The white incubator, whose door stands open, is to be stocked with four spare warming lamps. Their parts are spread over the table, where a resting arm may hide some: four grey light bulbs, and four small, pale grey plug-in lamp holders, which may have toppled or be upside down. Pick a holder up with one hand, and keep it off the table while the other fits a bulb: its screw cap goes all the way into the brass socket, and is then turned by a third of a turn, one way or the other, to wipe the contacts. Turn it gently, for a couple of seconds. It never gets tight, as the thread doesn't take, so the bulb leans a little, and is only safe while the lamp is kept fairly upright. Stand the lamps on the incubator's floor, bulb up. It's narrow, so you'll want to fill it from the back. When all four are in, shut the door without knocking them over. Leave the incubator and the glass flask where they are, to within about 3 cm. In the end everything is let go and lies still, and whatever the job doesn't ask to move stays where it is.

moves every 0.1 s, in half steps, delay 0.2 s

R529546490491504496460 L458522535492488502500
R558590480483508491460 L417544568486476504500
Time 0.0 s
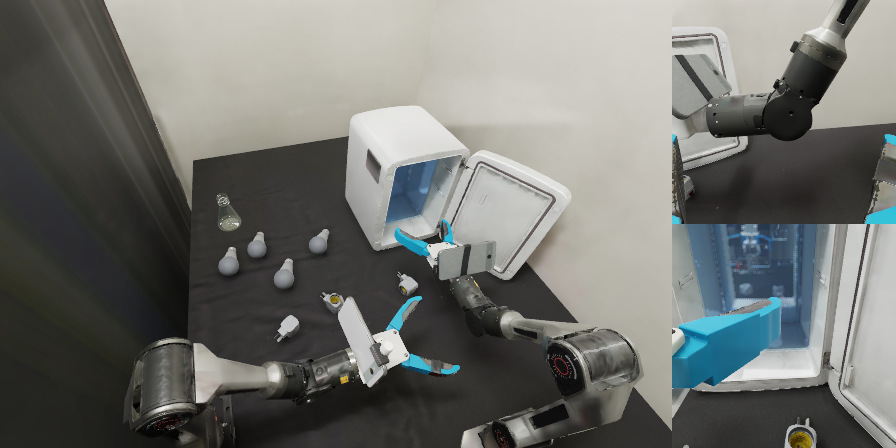C547 R563668408475502597597505525134 L560660325594493533534511407133

R579618472478510490460 L387554588481466504500
R583618471476512491463 L380546595482462501500
R580608471476512491476 L379536593483460499500
R580606471477512493492 L378536592485458498500
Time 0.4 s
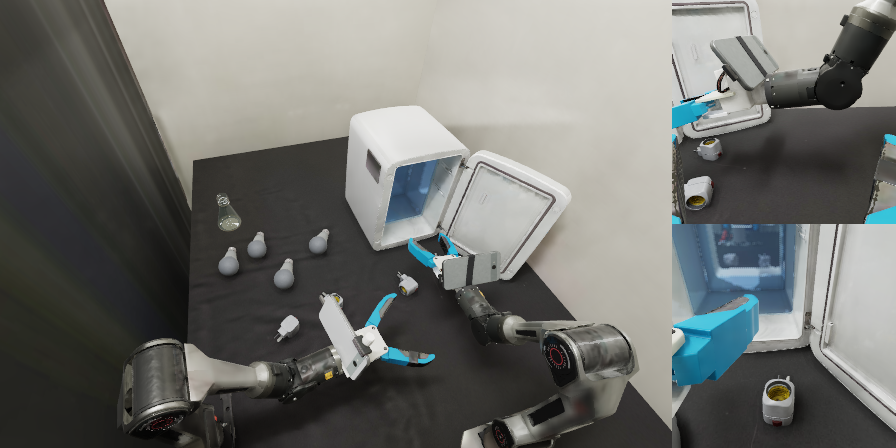C547 R572683405479513597598503520077 L547670334589502545545507411133

R582606470474512492500 L376538588486456499500
R583608467473510493500 L373538588486456499500
R553558483485506495500 L372542586487456501500
R522518498496502498500 L371548584486454504500
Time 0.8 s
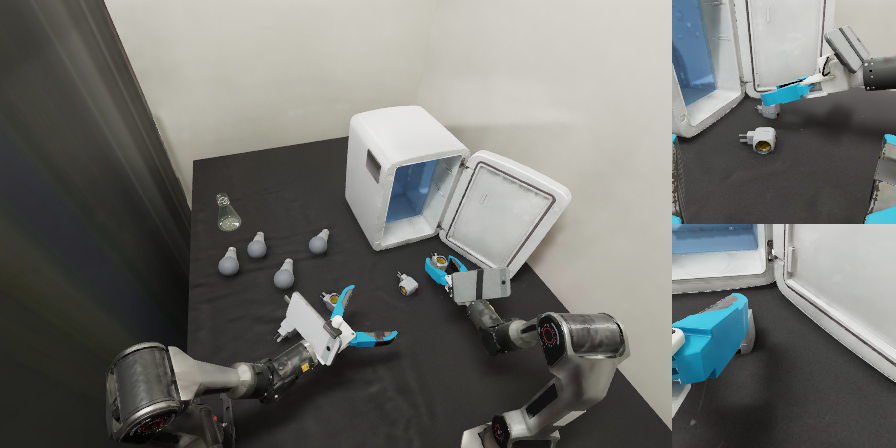C547 R586702399488529595599502512062 L527679348576510564564501423133

R502496503 L369548581486454504500
R502494503 L366552580487452505500
R502494503 L366556576485454506500
R502492503 L365556571485454506500
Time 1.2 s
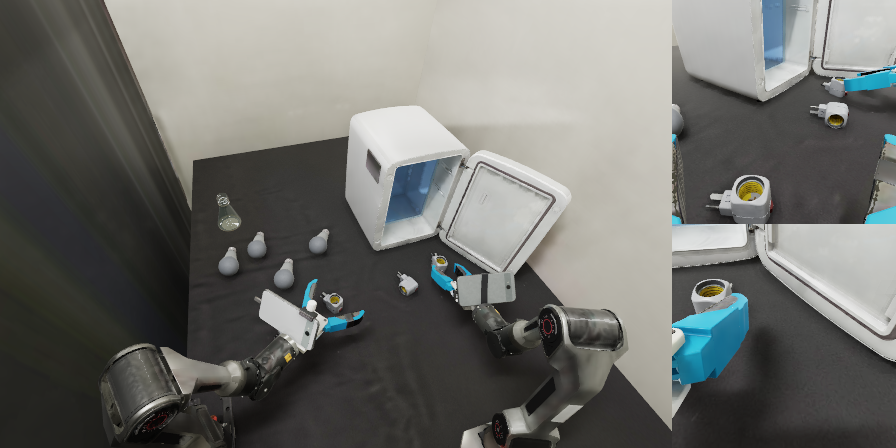C547 R590707398490534594599501510062 L506687362557518580582497442133

R500492504 L366552568485454506500
R502492503 L367556566485456506500
R502492503 L367560554485458509500
R502494503 L370558547485460509500
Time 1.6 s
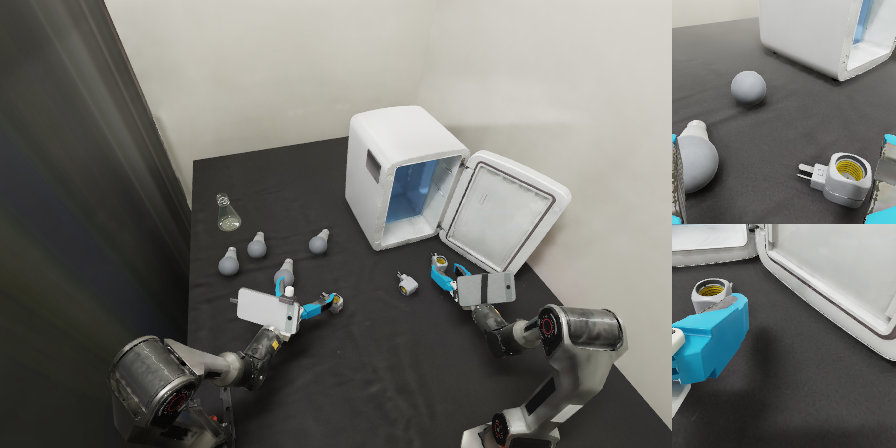C547 R590707398490534594599501510062 L484696374534526590594497466133

R500494504 L415538530490474506500
R499496503 L456518517495488503500
L488504507
L499498505
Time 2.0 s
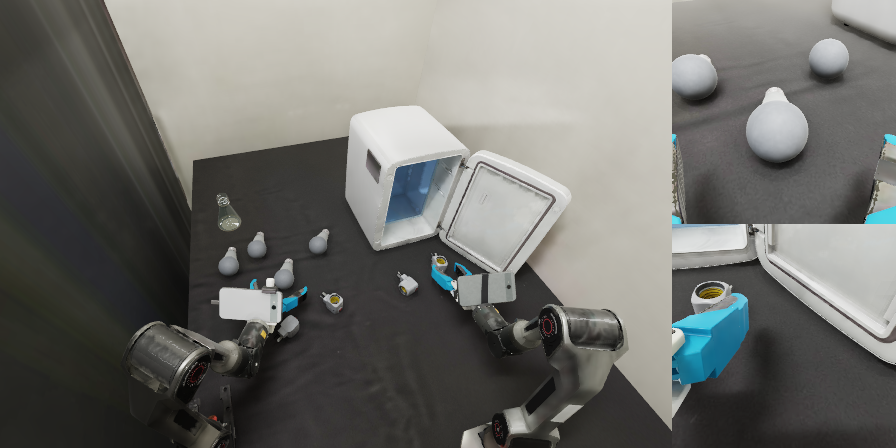C547 R590707398490533594599501510062 L466705380514535593599499485133

L503498505
L503498505
L502498503
hold
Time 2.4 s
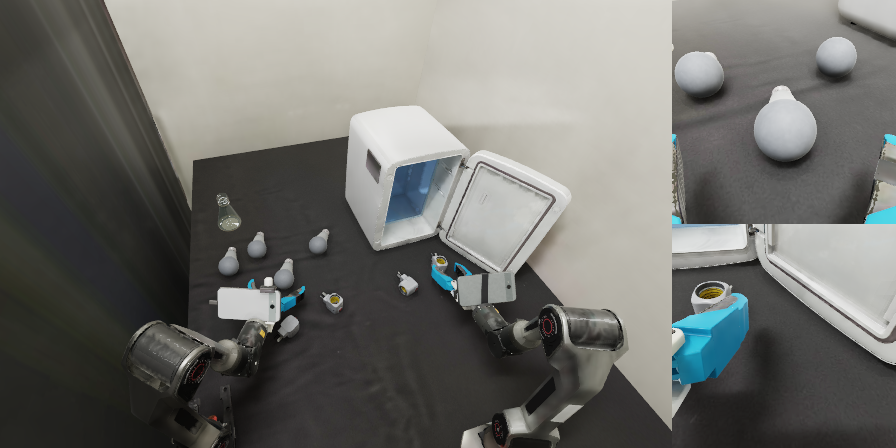C547 R590707398490533594599501511062 L464705380513535593599499486133

hold
hold
R497518534502496499500 L505518532502498499500
R496536568502492499500 L508538565
R490540573500492500500 L509534574
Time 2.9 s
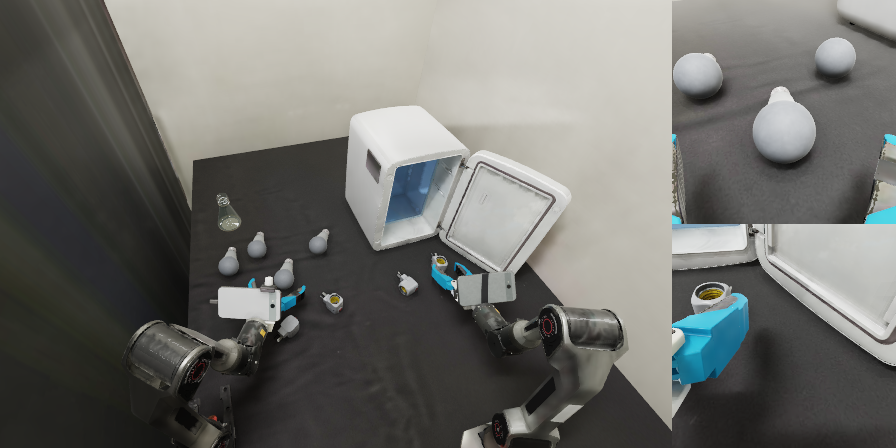C547 R590707399490533594599501511062 L465706381513535593599500486133

R489536560 L509520567507500496500
R492522530 L507506535505502497500
R497512507 L503500510
R496504498498500501460 L502494499503500498460
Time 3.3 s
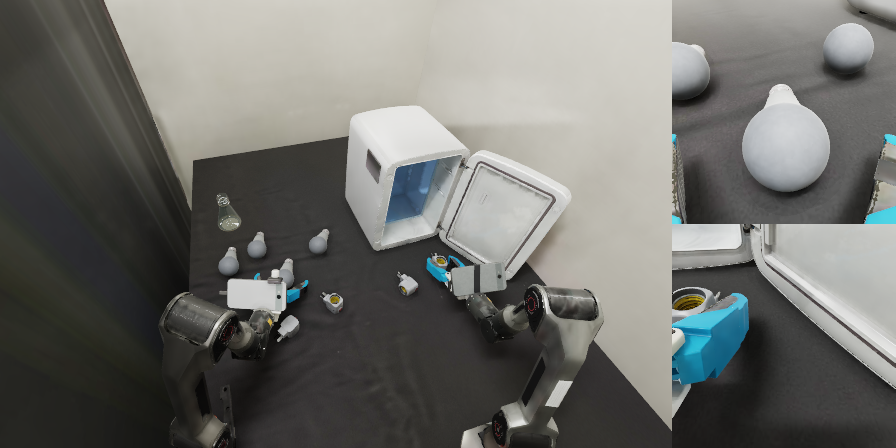C547 R590713410487532594599500514062 L466713391513536592599500486133

R498500497500500500460 L502492499503498498460
R498502497498500501460 L499494498502498499460
R498500497498500501465 L499494498502500499460
R498502497498500501465 L499496498502498499465
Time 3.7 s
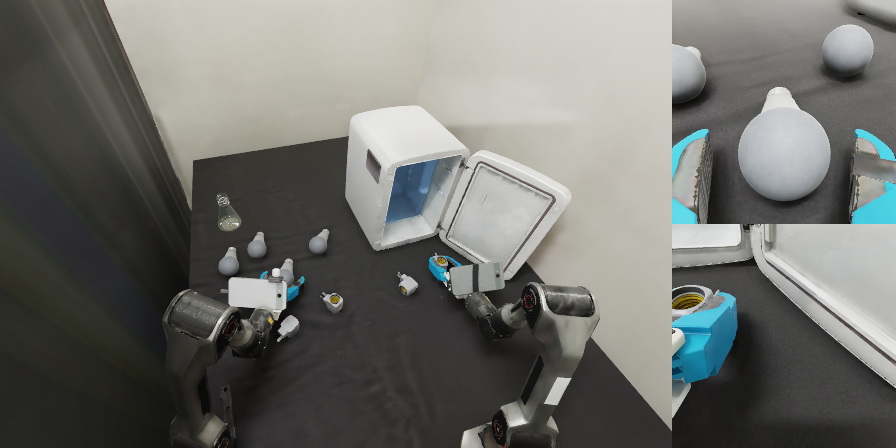C547 R590714411487533594599500514036 L466713392514535592599500485092

R498502497498500501465 L499496498502498499482
L499496498502498499492
L497496499502498499492
L497496499502500499492
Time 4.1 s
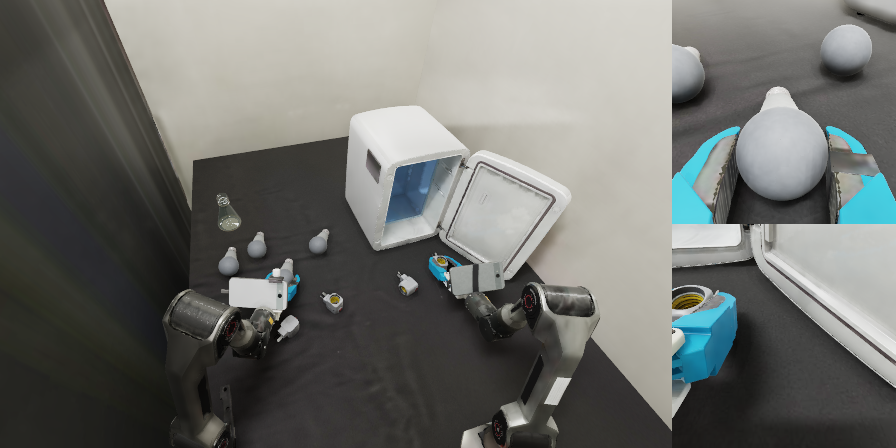C547 R590714411487533594599500514035 L467713392514535593599500485058

R501468486 L499456491
R502434473497500502490 L501416483
R464410475502490496490 L532404488487500478490
R430406484509482492490 L561416494472500456490
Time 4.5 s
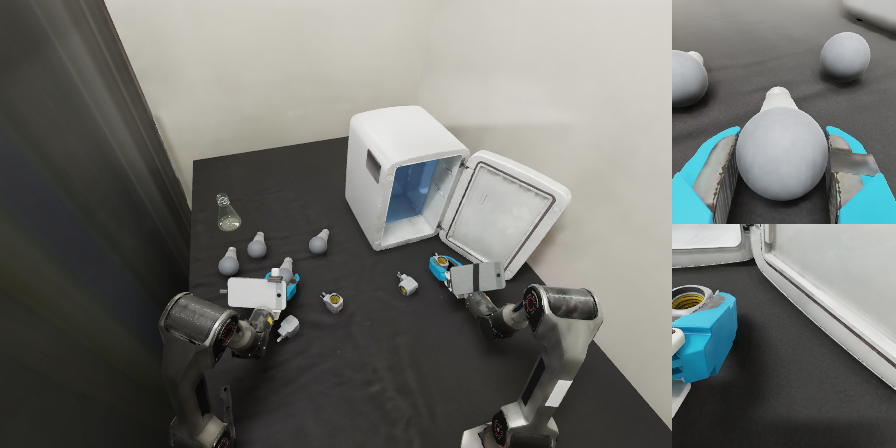C547 R590711409487534593599500514035 L467709391514534593599499486058

R391434486512470486490 L600436496453498433490
R364458483513462483490 L623446492441494421490
R357486471512454474490 L631452482429488417490
R357500460514450468490 L632452472423482418490
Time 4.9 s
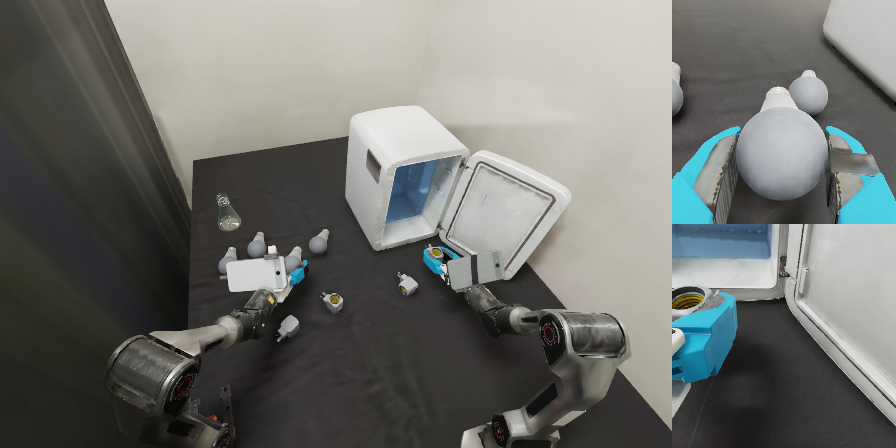C547 R578698407478530593597496525035 L477695392522543588596473490058

R364514448514444461490 L634444459418476421490
R368526439516440456490 L631440454414472426490
R375534430519434449490 L625448448409468438490
R379542423523430444490 L622456443410468447490
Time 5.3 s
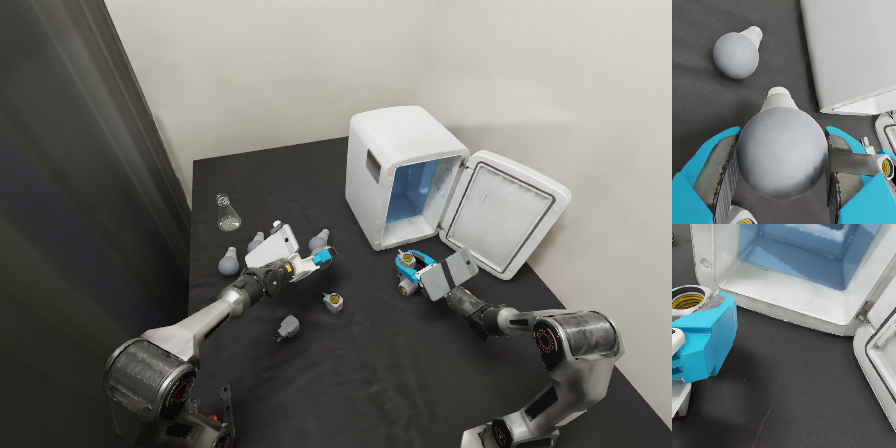C547 R555699400457531585583478550035 L499684389538560570572433519058

R423530448517454462490 L622472439406466456490
R465514477509476480490 L618486436407466465490
R493502500504494495490 L596512450423470476490
R504500507 L572530464441476487490
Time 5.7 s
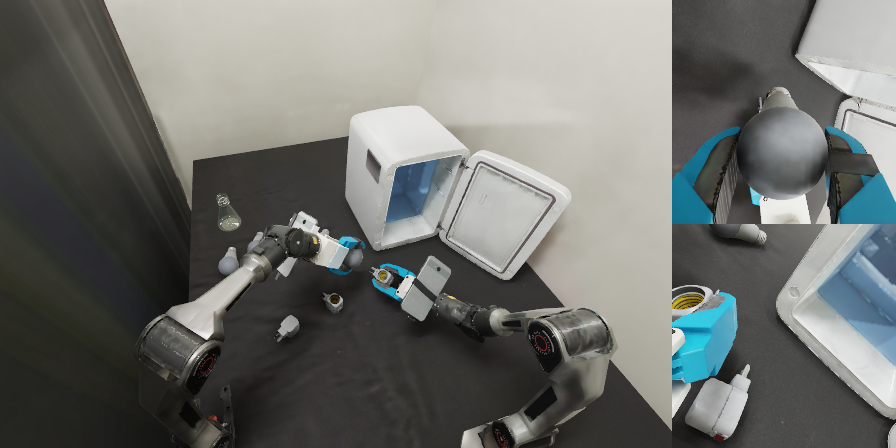C547 R537704388439537570554454571035 L520676383548575545543435562058

R505498509 L539528479465486495490
R505498509 L517514485482494497490
R505498509 L504500488492498498490
R503498510 L502492492
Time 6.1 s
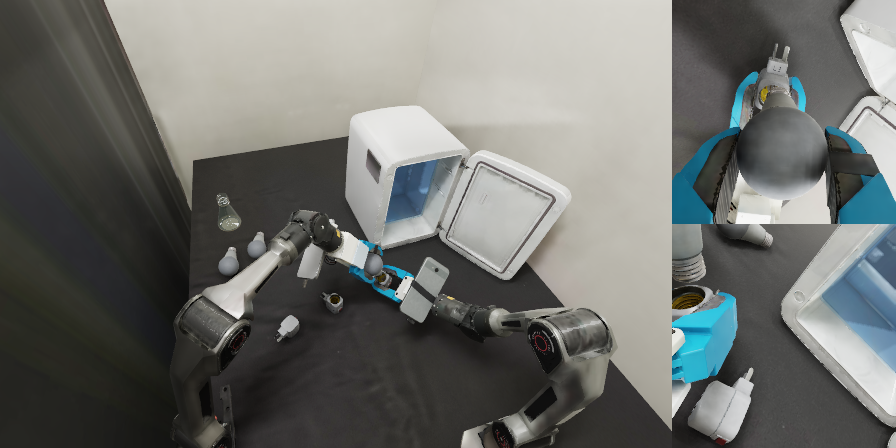C547 R537705387438537570552453571035 L531680379549582529529453583058

R502498508 L500494493
R501498506 L500494493
R500496504 L500494493
R497496502 L500494496
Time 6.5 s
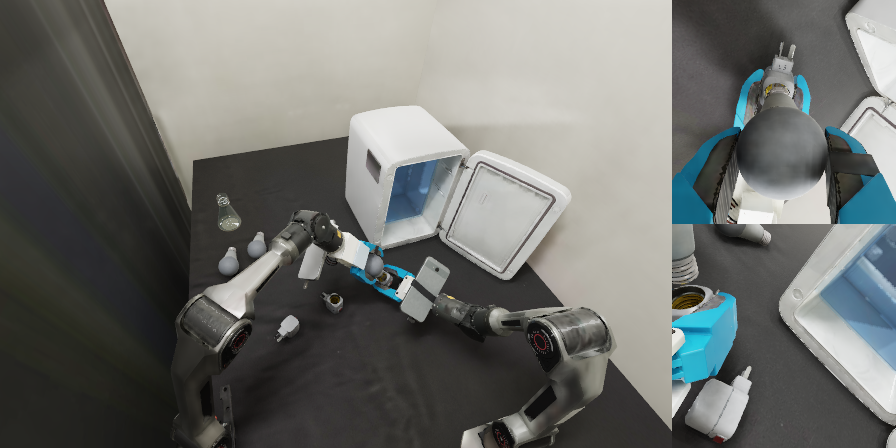C547 R538705388439537570553453571035 L532681379550582528529455584058

R496496500 L499496498
R497496499
hold
hold
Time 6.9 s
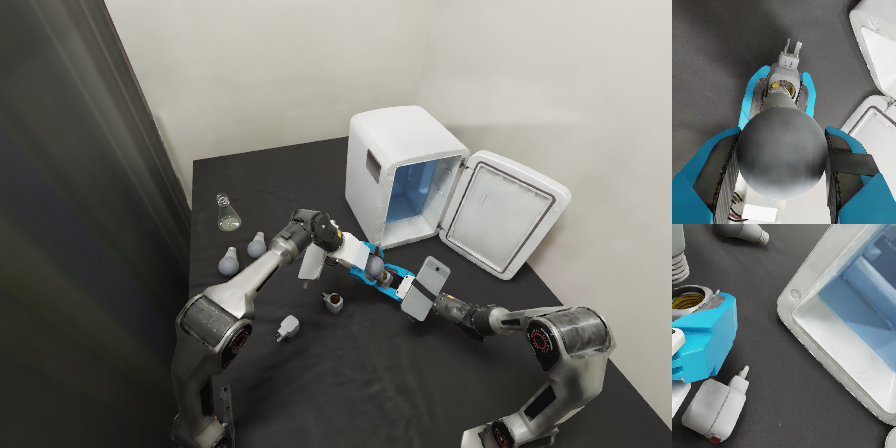C547 R538705389439537570553453571035 L532680378550583526529456585058

hold
L506502499507496503490
L512504497512494504490
L514518503510494506490
L513532513508496505490
L507534519505498504490
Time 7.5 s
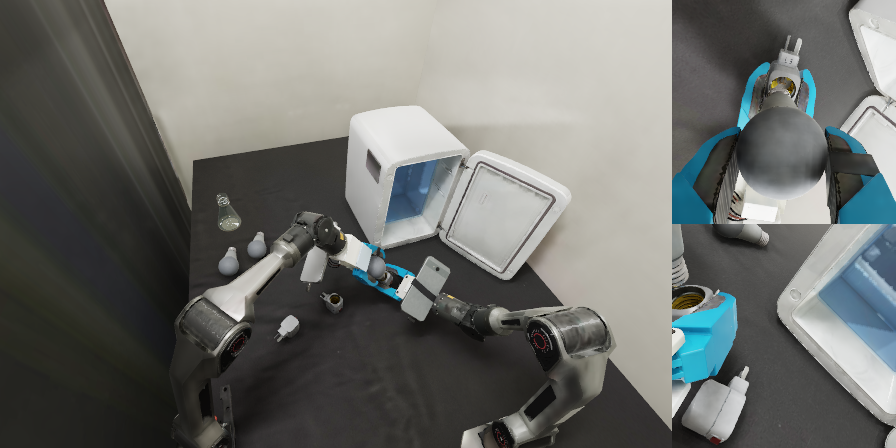C547 R538705389439537570553453571035 L533680377549582529527454585058

L505536520
L508538516
L508538516
L509536515
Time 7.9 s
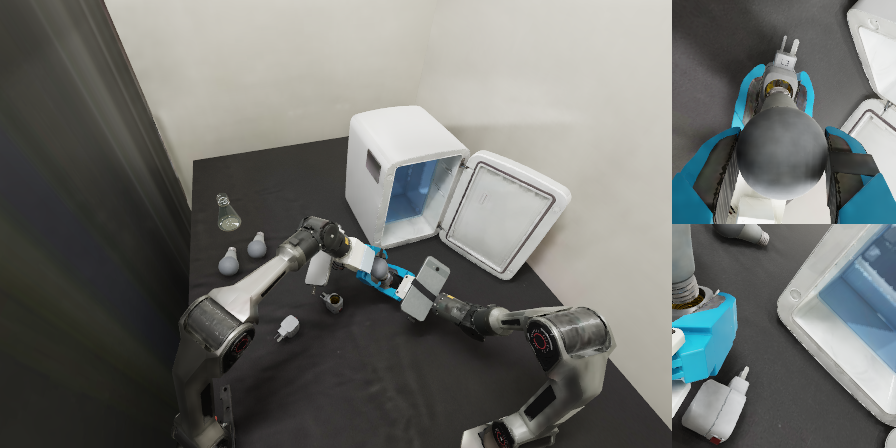C547 R538705389439537570553453571035 L535683379548582531526453584058

L511538514
L509532515
L508528514
L504520511
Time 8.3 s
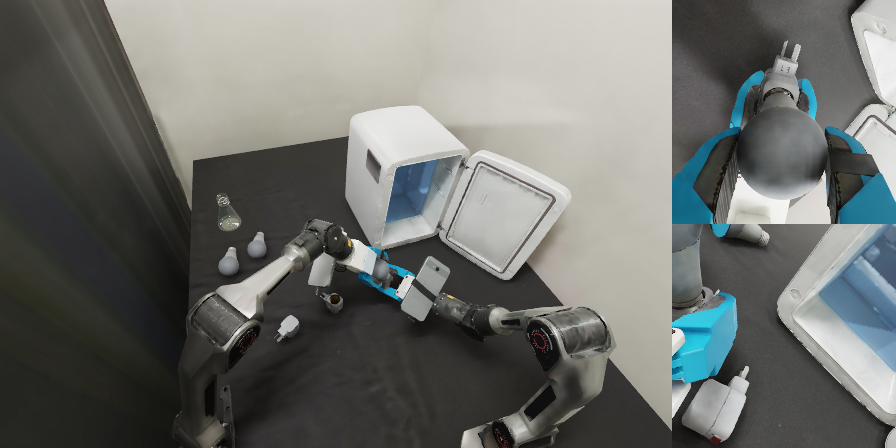C547 R538705389439537570553453571035 L536687380547583531526453585058

R498496501 L503518512
R498496501 L503516512
R498496501 L503516512
R497496499 L502518511
R497496499 L502518511
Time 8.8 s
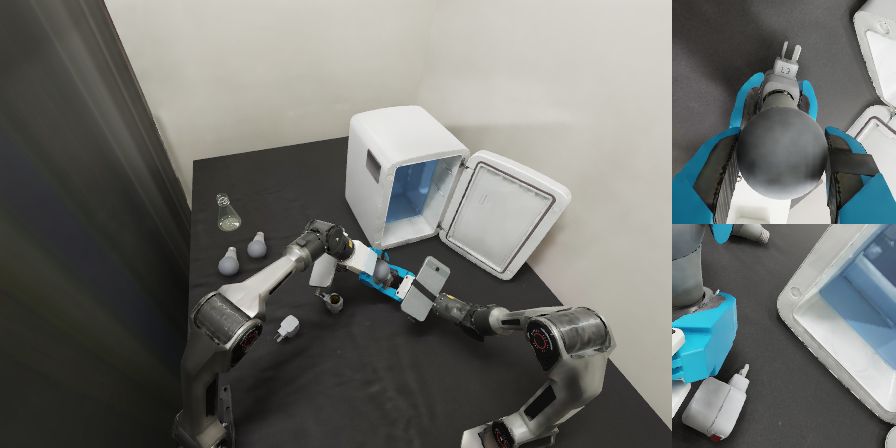C547 R538705389439537570553453571035 L537688380547583531526454585058

R497496499 L501516509
R496496500 L498514508
R493492500 L497512507
R493490500 L497510507
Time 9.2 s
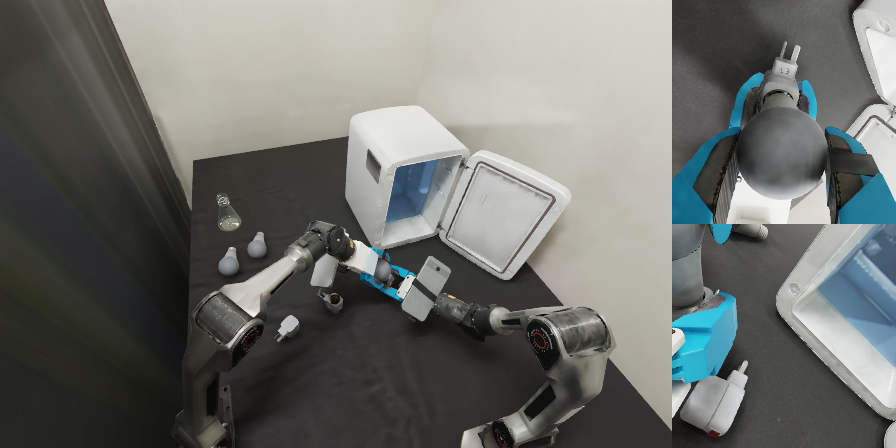C547 R539706389440538570553453571035 L538689381548582531527453584058

R493490500 L498508504
R492490498 L498506504
R493490500 L498506501494482494490
R493490500 L497504499487466487490
R492490498 L496504500480452482490
R492490498 L494502501476446479490
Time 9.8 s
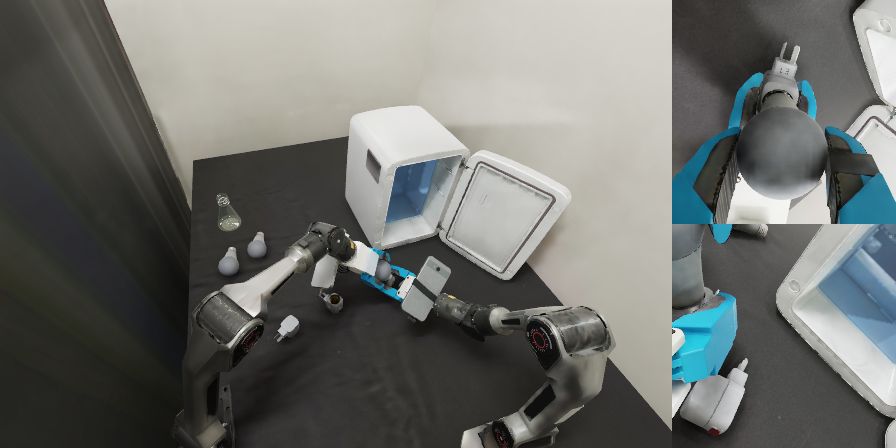C547 R539706389441539571554454571035 L538689381548582532523453585058

R493490500 L496502500476446479490
R493492500 L496502500475446478490
R493492500 L495502499475446478490
R495492499 L495500499475446478490
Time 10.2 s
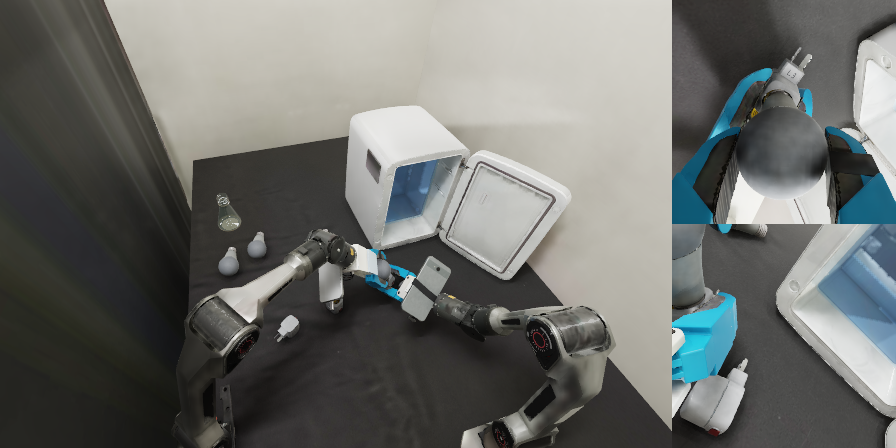C547 R539706389440538571554454571035 L538689382547581536492463593058

R495494499 L496500498473446479490
R496494500 L496500498473446479490
R495494499 L498498497473446479490
R495494499 L498498497475446478490
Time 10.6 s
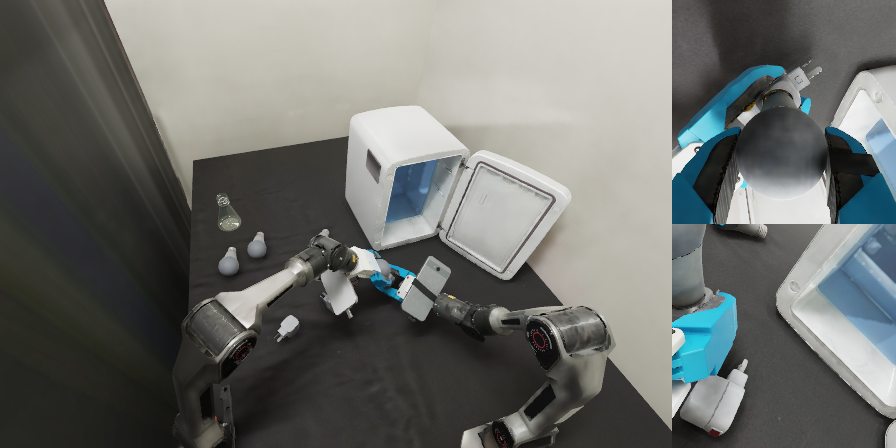C547 R539706389440538571554454570035 L537689382545580539461478589058

R496496500 L498496497475446478490
R496496500 L498494497475446478490
R496496498 L498496497475446478490
R496496498 L500496496475446478490
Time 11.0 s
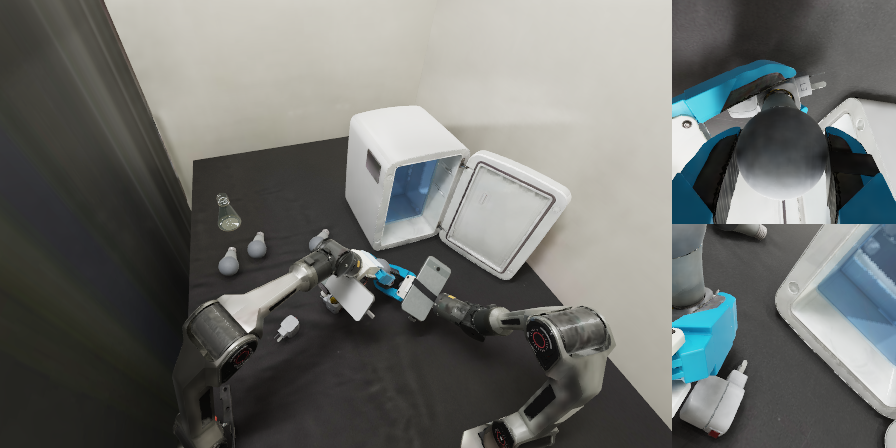C547 R539706389440538571554454570035 L537688382541581542434495575058

R496498498 L500498496475446478490
L501498497475446478490
L502500496475446478490
L502500496475448478490
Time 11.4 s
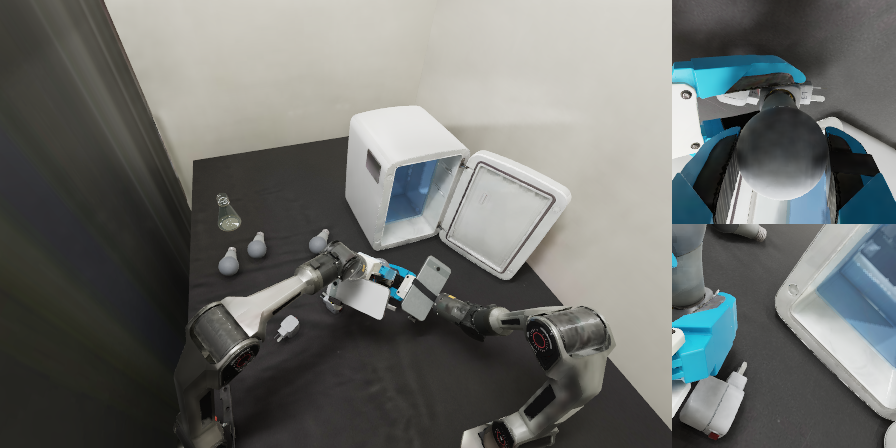C547 R539705389440537571554454570035 L536688383538582544415512551058

L502500496475448478490
L502500496475448478490
L504502495475446478490
L504500495475446478490
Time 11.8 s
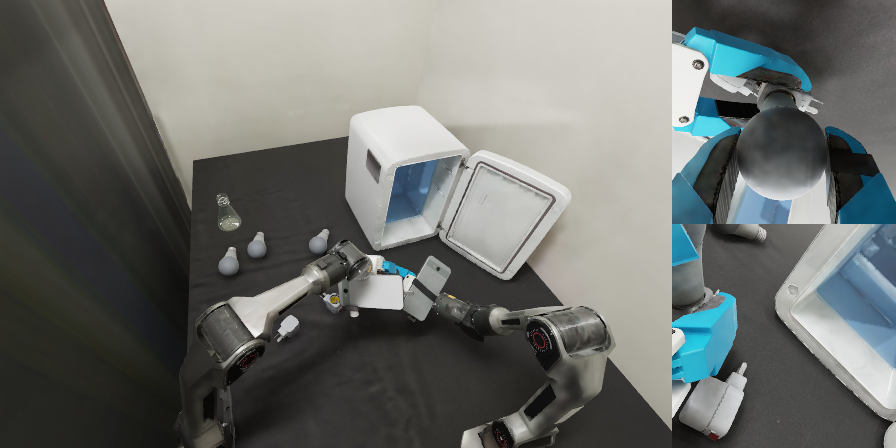C547 R539705389440537571554453570035 L535688383534583543406527522058

L502500496475446478490
L501500497477448477490
L502500496485464483490
L503500498492482491490
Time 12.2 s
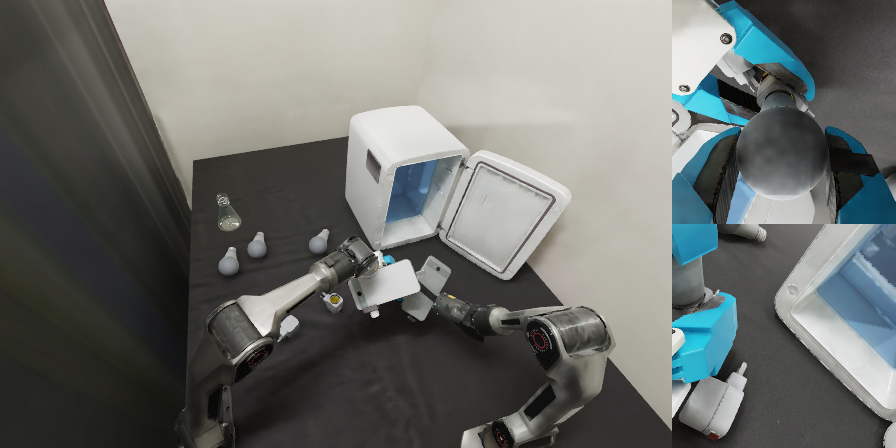C547 R539705389440537571554453570035 L535688383530586542408538488058

L506498499498494497490
L506498499
L506498499
L506498499
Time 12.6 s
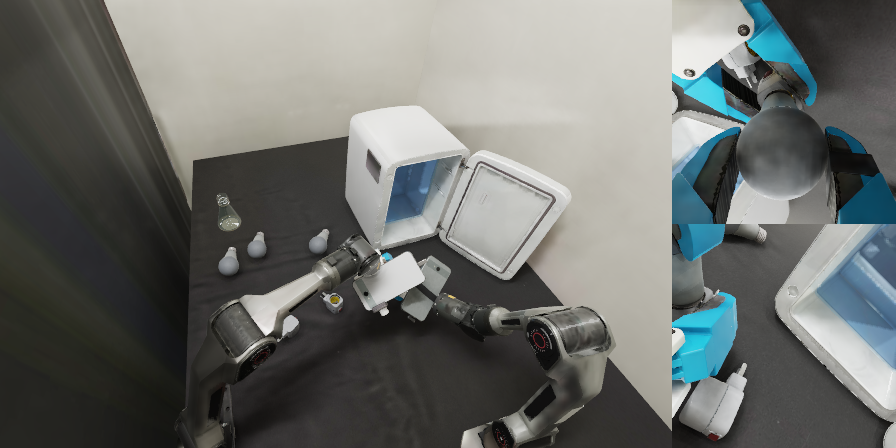C547 R539705389440537571554453570035 L534689382529586541412541476058

L506498499
L506498499
L505494497
L502490496
L501488495502500499529
L501486495502500499529
R509506504 L498474489502500499518
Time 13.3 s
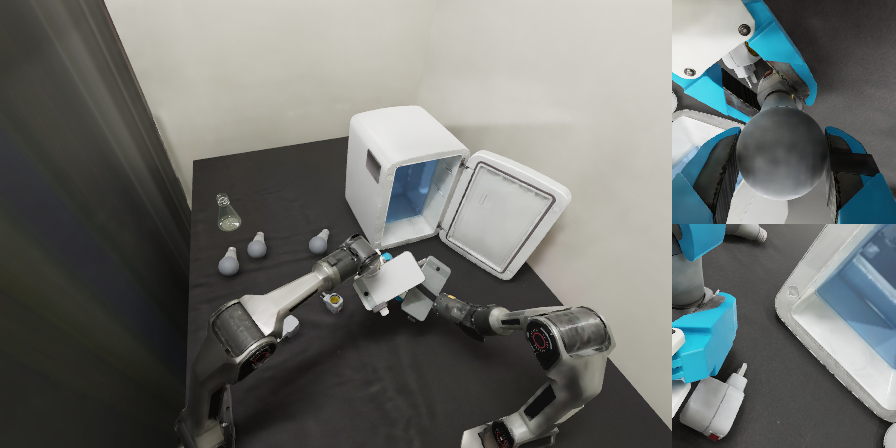C547 R538704389439537570553453570035 L534689382529586541412542475063

R531524512494510494490 L494464485
R533530513491512493490 L484438473
R531528512491510493490 L474410460502502499500
R527522510495508496490 L474426469502500499500
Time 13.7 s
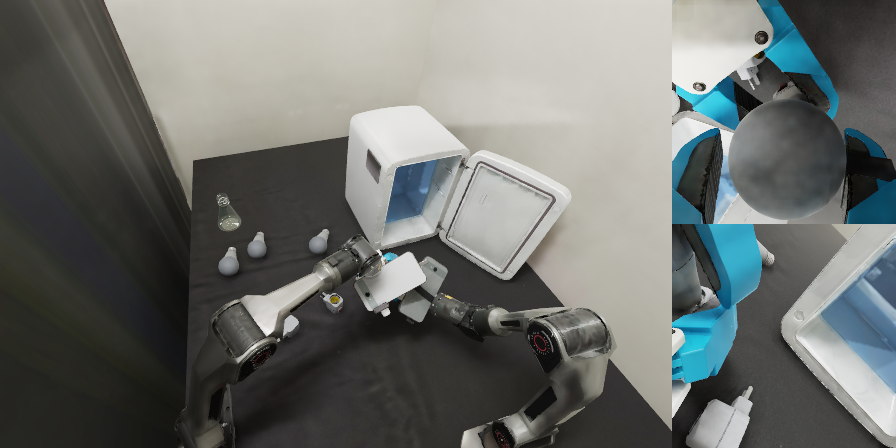C547 R534701387435533569551452571035 L535688382530586541413542476085

R516512507496504498490 L477456481500500500500
R507506503 L486480488
R502506499 L486486488
R512494512494520510490 L486486488
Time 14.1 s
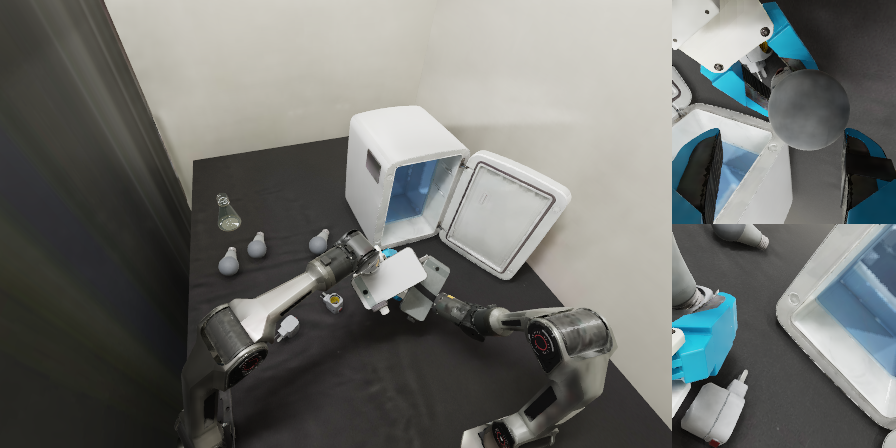C547 R537704389439536570553452570035 L534680379531585542413543476085

R525484522490540522490 L487486489
R548472548491556531490 L455486503511524519500
R566460568493564532490 L424488517523548535500
R580464576495566531490 L413500533536572548500
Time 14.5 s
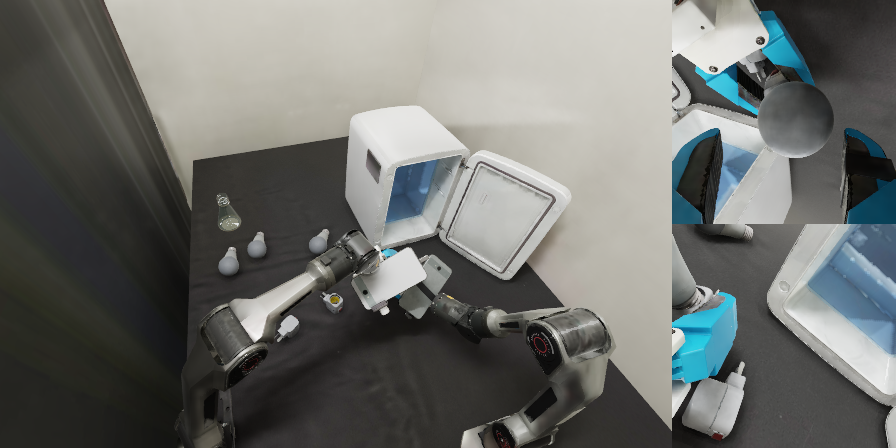C547 R539704391444536575561457567035 L533681379531585542413543476085

R588472578495566531490 L418510546541584553500
R587472579497566534490 L431520544546592557500
R582486575495564535490 L444516538550594556500
R560500569492558542490 L458506535553594554500
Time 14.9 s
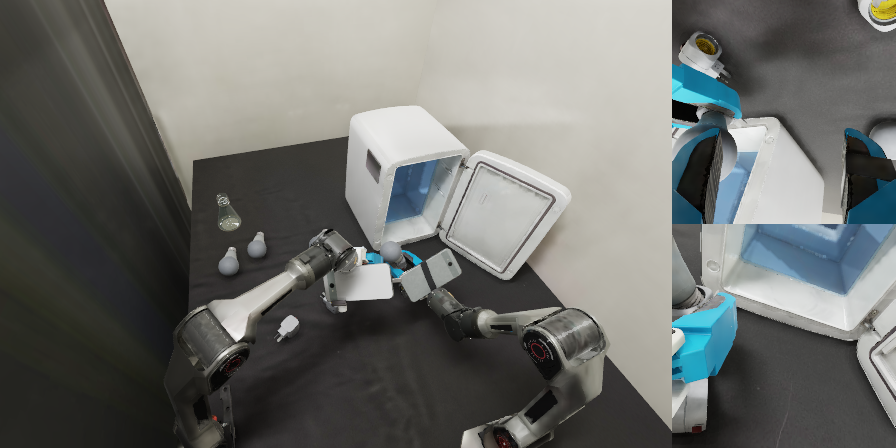C547 R553699403473532591590475536035 L521683384526585545404519520085

R543506568493554546490 L466500532557594552500
R523504542496536533490 L469496530560592553500
R512502516499518517490 L471494526561588555500
R501500502499504505490 L475492524563584555500
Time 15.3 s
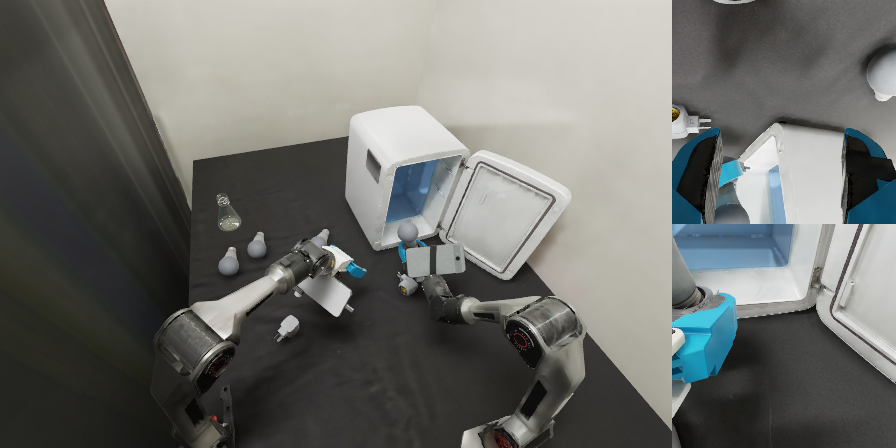C547 R564699415499532595600496503035 L513688389527580553429480567085

R494496501 L478492522564580557500
R489496502 L476494522568576559500
R488494500 L474496523569574561500
R489490502 L469502523569568566500
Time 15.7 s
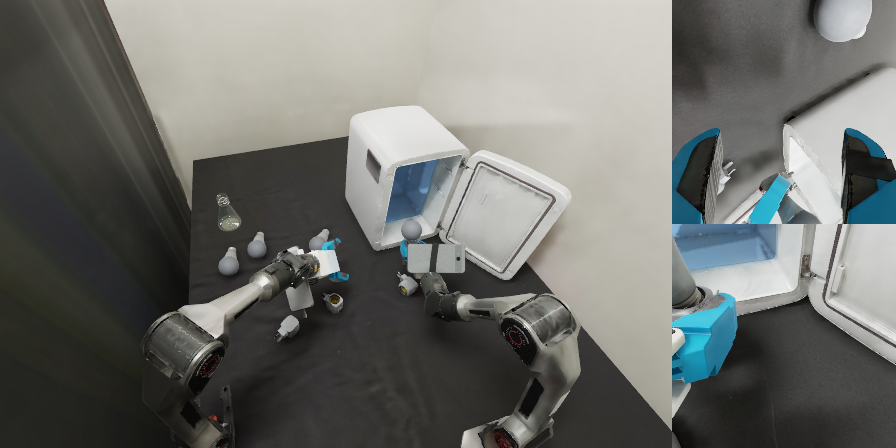C547 R566700416502534594600500497035 L508691393532571563480440577085

R489490502 L463504524571566572500
R489492502 L461508524572560574500
R492492502 L456514524572556578500
R496494500 L446522523573550582500
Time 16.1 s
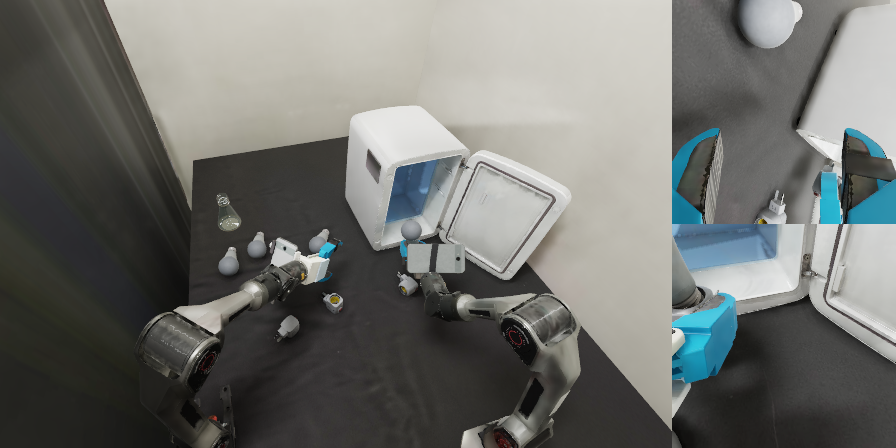C547 R566700416502534594600500498035 L503693397536557573535419547085

R496496500 L439524523571544583500
R496496500 L431528518570540586500
R497496499 L428532515568536587500
R498496501 L423534511566532591500
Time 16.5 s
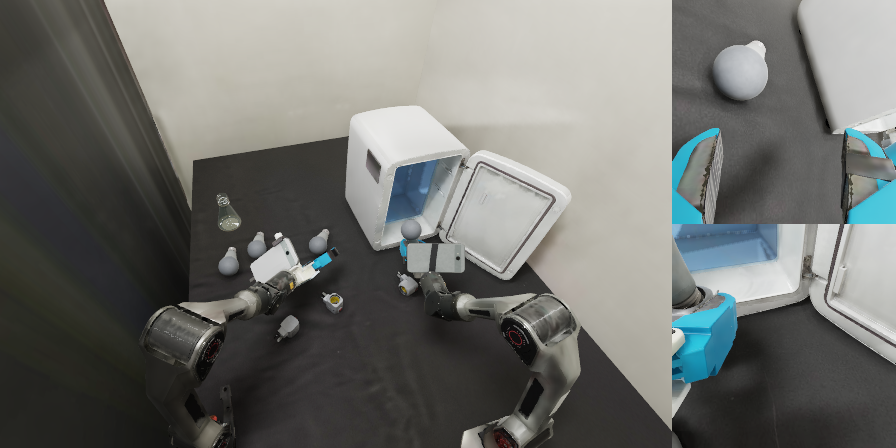C547 R566700417502534594600500498035 L495699400538544582578437498085

L422534507565528597500
L448518503544518567500
L473500502525510534500
L489490502510502508500
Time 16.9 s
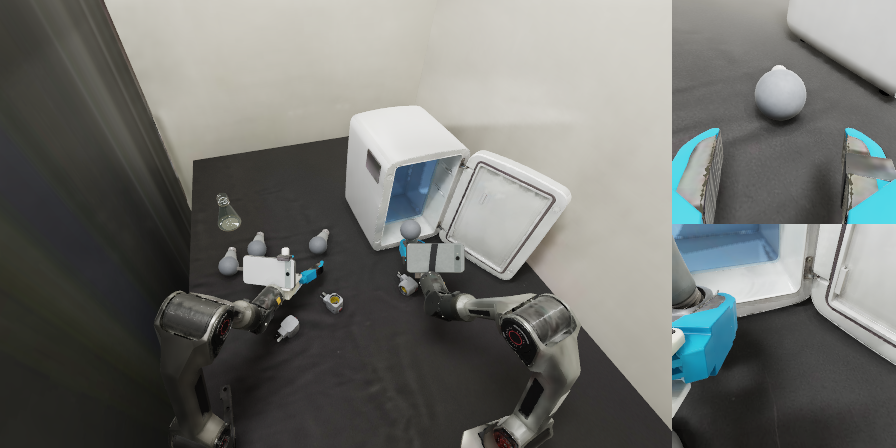C547 R565700417502534594600500498035 L483706401535532588594488467085

L496492500
L498498497
L498500497
hold
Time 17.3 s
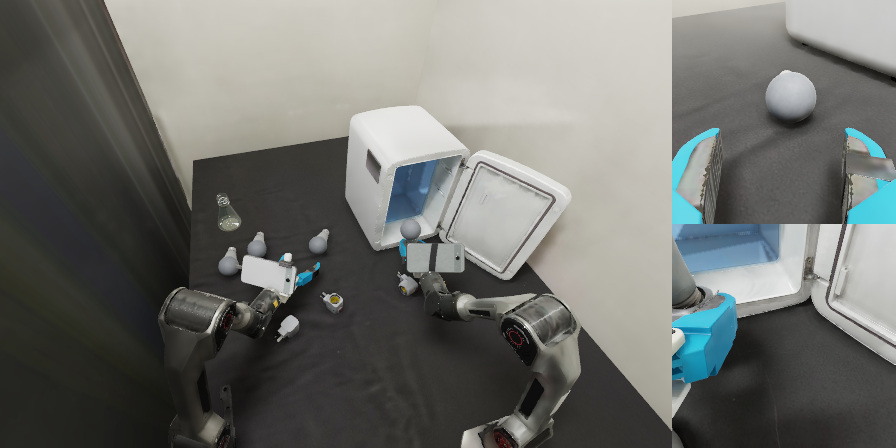C547 R565699417502533594600500498035 L481706402535529589593499464085

hold
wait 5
R496500537
R496502575
R500506598
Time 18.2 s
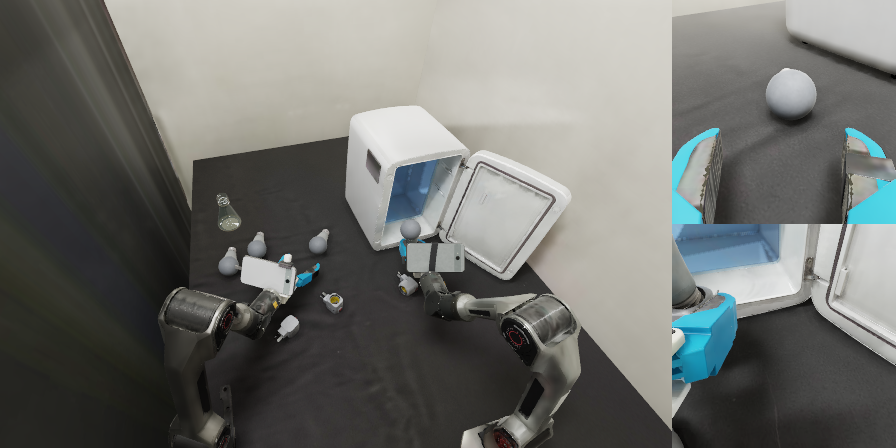C547 R565699417501533594600501498035 L480706401535529589593499464085

R509518602
R515526598497502495490
R516528597495502496490
R515526596495502496490
